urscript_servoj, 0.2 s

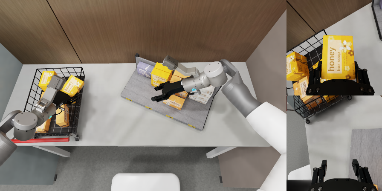R joints 92 44 -97 -77 73 32 51, 495 -56 198, 5 80 -60, 93 -26 -27, 56. L joints 41 95 -33 -116 -76 28 8, 511 326 200, 80 -16 -57, -40 -86 -32, 63. Camera 139 -25 879, 45 3 -89, 0 -100 -3
servoj([1.5973, 0.7637, -1.6888, -1.3436, 1.2813, 0.5577, 0.8982]) # right
rq_move(56) # right
servoj([0.7236, 1.6541, -0.5676, -2.0325, -1.3308, 0.4899, 0.1382]) # left
rq_move(35) # left

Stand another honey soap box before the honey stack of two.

servoj([1.5858, 0.6208, -1.5976, -1.2248, 1.3239, 0.6501, 0.9953]) # right
rq_move(51) # right
servoj([0.6906, 1.5863, -0.5595, -2.0694, -1.0038, 0.4398, -0.0953]) # left
rq_move(179) # left
